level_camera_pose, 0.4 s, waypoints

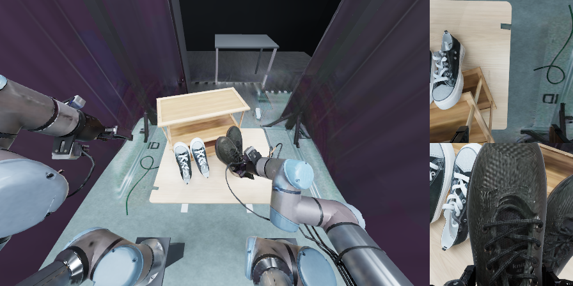R 121 544 301, -36 76 54, 72 -14 68, 72. L -356 349 294, 0 89 45, -100 0 -1, 88. Camera 763, 0 79 62, 100 0 0
R530636325464576554572486568072 L411587324500589545400500499088

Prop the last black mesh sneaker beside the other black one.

R513645336477564573595500530032
